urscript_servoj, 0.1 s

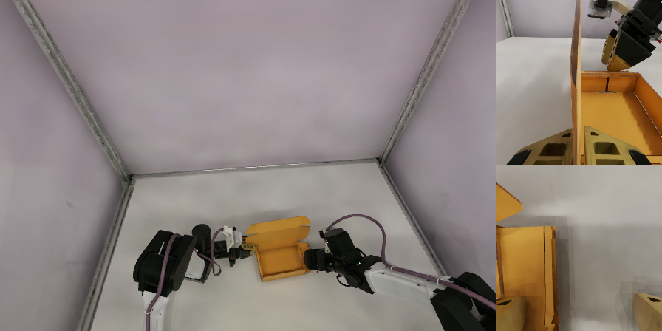R joints 25 86 34 -2 3 23, 311 -173 35, 55 19 -81, 6 -98 -19, 70. L joints -16 130 48 71 69 11, 351 42 64, 7 -99 -7, -100 -7 2, 1. Camera -41 63 884, 68 -2 -73, -7 -100 -3
servoj([0.4321, 1.5032, 0.5848, -0.0286, 0.0548, 0.3971]) # right
rq_move(63) # right
servoj([-0.2753, 2.2753, 0.8301, 1.2314, 1.2093, 0.1902]) # left
rq_move(253) # left

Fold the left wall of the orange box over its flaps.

servoj([0.4291, 1.4974, 0.5875, -0.0342, 0.0375, 0.3928]) # right
rq_move(67) # right
rq_move(255) # left
